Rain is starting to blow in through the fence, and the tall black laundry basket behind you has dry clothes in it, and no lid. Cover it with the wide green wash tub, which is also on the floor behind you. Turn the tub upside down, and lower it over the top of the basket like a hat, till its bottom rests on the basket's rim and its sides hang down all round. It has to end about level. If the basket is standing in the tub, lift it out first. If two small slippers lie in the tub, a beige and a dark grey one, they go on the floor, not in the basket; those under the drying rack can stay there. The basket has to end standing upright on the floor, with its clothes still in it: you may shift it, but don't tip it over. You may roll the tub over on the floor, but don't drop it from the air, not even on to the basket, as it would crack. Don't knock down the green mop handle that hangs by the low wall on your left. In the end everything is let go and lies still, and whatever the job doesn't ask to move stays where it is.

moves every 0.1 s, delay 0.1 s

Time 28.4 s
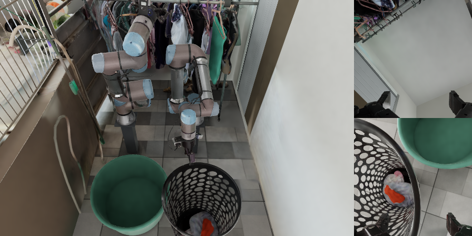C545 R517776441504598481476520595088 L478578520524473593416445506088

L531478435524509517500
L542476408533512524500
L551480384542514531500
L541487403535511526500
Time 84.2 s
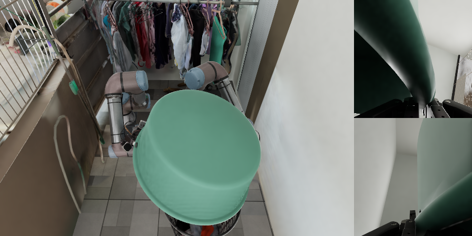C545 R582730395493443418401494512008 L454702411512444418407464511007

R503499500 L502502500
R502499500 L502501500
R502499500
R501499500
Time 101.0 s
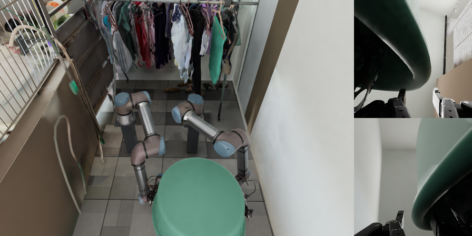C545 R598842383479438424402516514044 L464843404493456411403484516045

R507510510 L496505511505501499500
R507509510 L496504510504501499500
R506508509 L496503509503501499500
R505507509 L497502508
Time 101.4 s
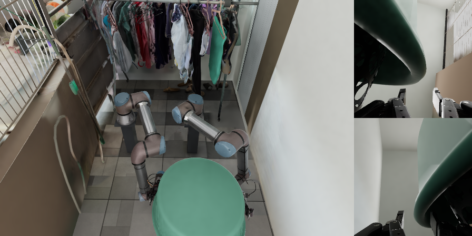C545 R600844386479438424402516514044 L463846407492461408402484516045

R505507508 L497502508502500500500
R504507507 L497501507
R503507507 L498501506502500500500
R503506506 L498501506
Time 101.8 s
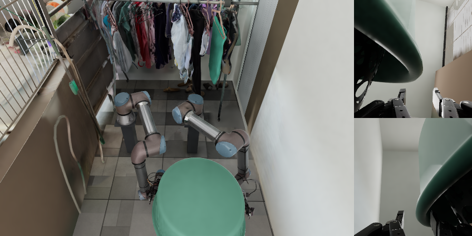C545 R601845387479438424402516514044 L462847408492463408402484515045

R503506506 L498501505
R502506505 L498500504501501499500
R502506505 L498500504
R502505504 L499500504
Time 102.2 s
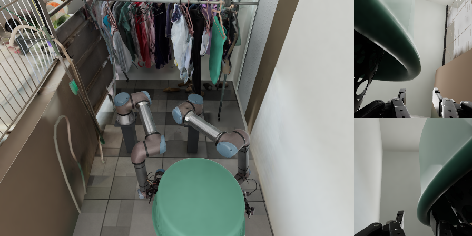C545 R602845388479438424402516514044 L462847410491464407402484515045

R502505504 L499500503501501500500
R502505504 L499500503
R501505504 L499500503
R501505504 L499499503501500500500
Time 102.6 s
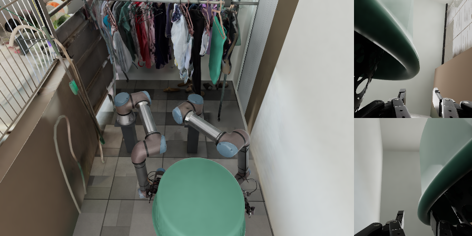C545 R603846389479438424402516514044 L462848410491464407403484516045

R501505504 L499499503
R501505504 L499499503
R502505504 L498500503501500499500
R502505504 L498500503
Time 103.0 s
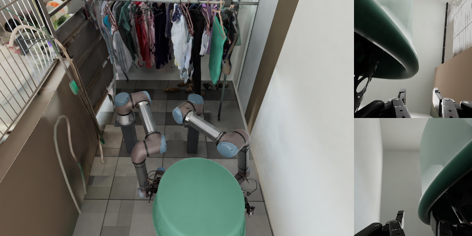C545 R603846390479438424402516514044 L461848411491465407403484516045

R501505504 L499499502
R500504503 L499499502
R500504502 L500498501
R499503502 L500498500
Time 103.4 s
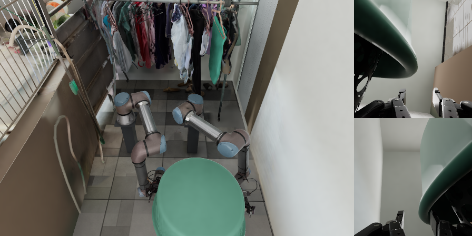C545 R604846390479438424402516514044 L461849412491466406402484515045

R499503501 L500498500
R499503501 L500498500
R499503501
R500502501
hold
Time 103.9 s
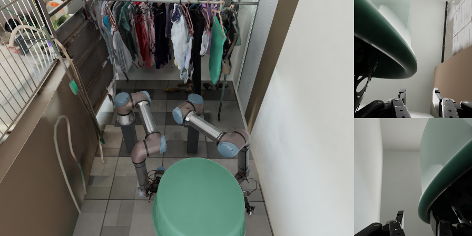C545 R603847391479438424402516514044 L461848412490466406402485516045

hold
hold
hold
hold
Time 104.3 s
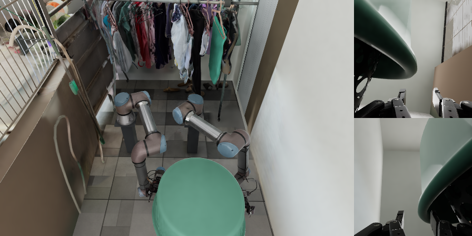C545 R603847391479438424402516514044 L461848412490466407402485516045

hold
hold
hold
hold
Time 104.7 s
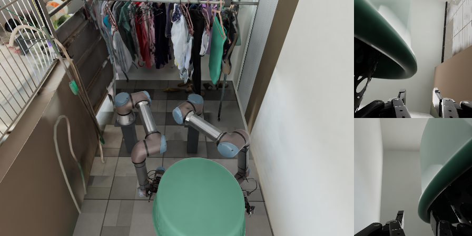C545 R603847391479438424402516514044 L461848412490466407402485516045

hold
hold
hold
hold
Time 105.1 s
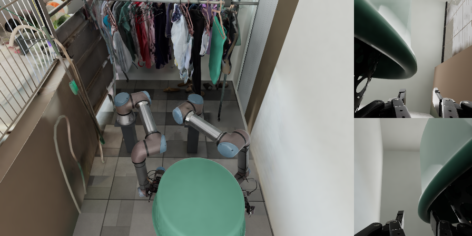C545 R603847391479438424402516514044 L461848412490466407402485516045

done
